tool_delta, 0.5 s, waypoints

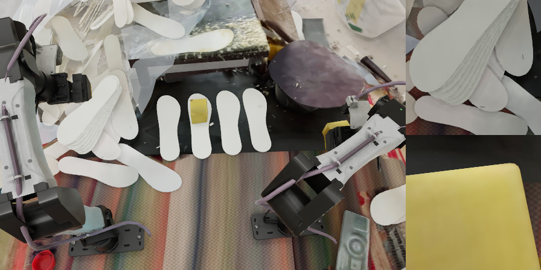R 361 704 392, -4 90 43, 100 2 7, 59. L -337 581 452, -3 89 46, 99 -2 11, 94. Camera 893, -1 86 51, 100 1 0

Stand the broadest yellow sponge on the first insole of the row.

R544319504498497500497 L500500500500500500501
